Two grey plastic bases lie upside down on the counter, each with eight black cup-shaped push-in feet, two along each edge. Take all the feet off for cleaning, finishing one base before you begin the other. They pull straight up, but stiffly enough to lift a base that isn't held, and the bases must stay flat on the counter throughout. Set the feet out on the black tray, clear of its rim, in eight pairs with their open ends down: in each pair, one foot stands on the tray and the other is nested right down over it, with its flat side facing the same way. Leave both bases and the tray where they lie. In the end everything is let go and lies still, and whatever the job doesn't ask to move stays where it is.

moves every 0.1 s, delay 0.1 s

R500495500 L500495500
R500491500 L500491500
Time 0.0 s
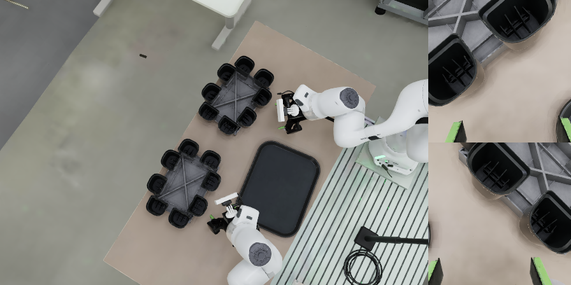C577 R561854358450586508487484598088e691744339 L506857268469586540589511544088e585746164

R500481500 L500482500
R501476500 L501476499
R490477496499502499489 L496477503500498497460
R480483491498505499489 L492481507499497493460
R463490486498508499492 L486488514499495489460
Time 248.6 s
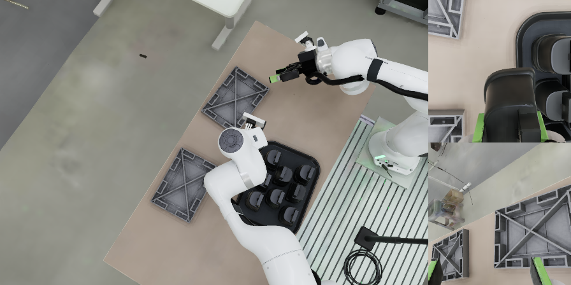C577 R550820386416553493540571558088e690745325 L528834317516598509592489462046e559758199

R505499507500506487500 L501506479496501509490
R506500508500507487500 L498506479496501510490
R505498504501504490500 L502504482496501508490
R502498500500501497500 L504499494
R503502503 L497500501
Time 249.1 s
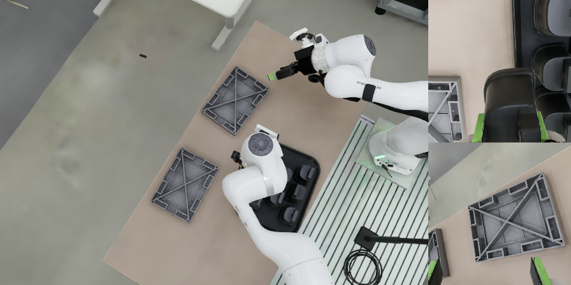C577 R552819387428569501559560554088e689746321 L530836306499600500592501460046e567752193

R502502503 L498502500
L502499501
L501498501
hold
hold
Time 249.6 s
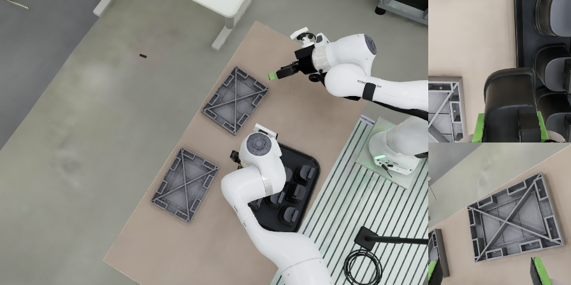C577 R552819388428569501559561554088e689746321 L529837306500600500592500460046e568752193

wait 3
L511501495
L522502491
L533504485
L535505484502500501490
L531511485
L527515486
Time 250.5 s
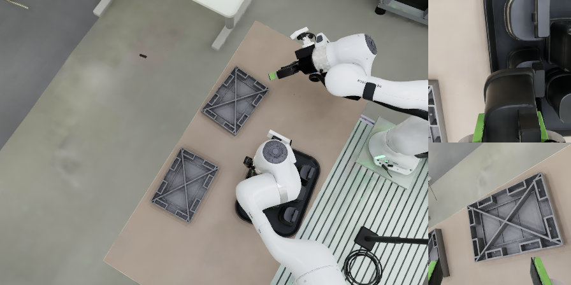C577 R553819388428569501559561554088e690746321 L543839301500600501592500460046e575749188

L515521493
L504524499
L497526501
L497525501
L499520501
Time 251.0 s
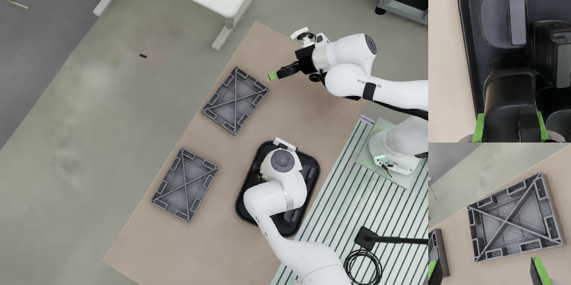C577 R553819388428569501559561554088e690746321 L548850298500600501592500460046e577749186

L500517501
L499516501
L499517500
L499515500
L499513500
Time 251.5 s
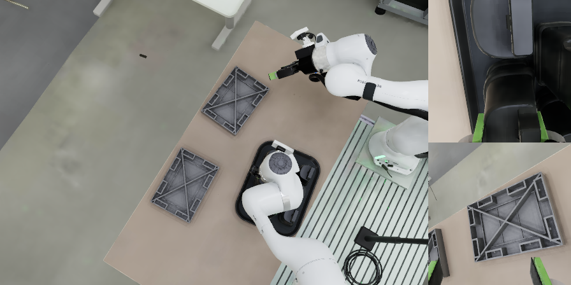C577 R553819388428569501559561554088e690746321 L548859298500600501592500460046e575750189

L499510501
L499509501
L499506501
L499504501
L499504501
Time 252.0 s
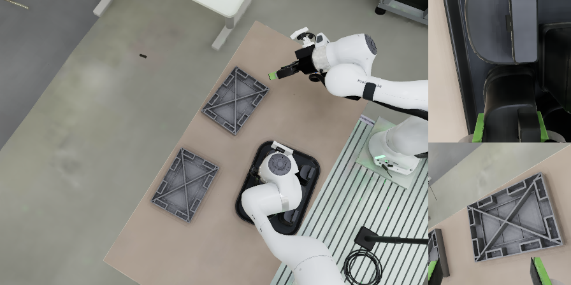C577 R553819388428569501559561554088e690746321 L548862298500600501592501460046e573750190

L499504501
L499503501
L499503501
L499503501
L499503501
L499503501500500501514
L499503501500500501512
L499500501500500500512
L499496500501500500505
L500482500
